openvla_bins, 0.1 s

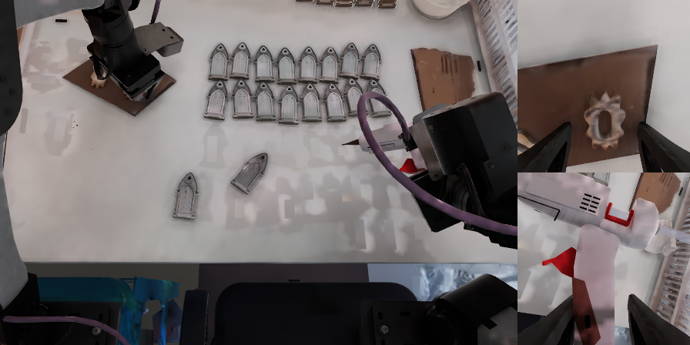R 244 10 571, 15 -11 98, 87 -45 -19, 41. L -213 -148 741, -5 37 93, 71 66 -23, 54. Camera 663, 5 -37 -93

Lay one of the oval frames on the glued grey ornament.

128 128 128 128 128 128 0 127 129 127 128 128 128 152
